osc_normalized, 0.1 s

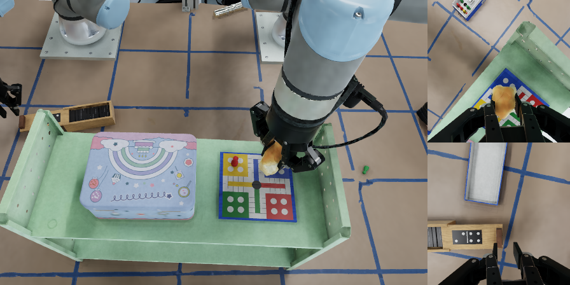R 398 -470 89, 0 1 -100, 21 -98 0, 30. L 643 169 320, -1 0 -100, 78 63 0, 33. Camera 889 38 807, -49 5 -87, 1 100 5

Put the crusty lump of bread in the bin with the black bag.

[0.000, 0.000, 0.000, 0.000, 0.000, 0.000, 0.33, -0.176, 0.003, -0.001, -0.002, -0.001, -0.031, 0.99]
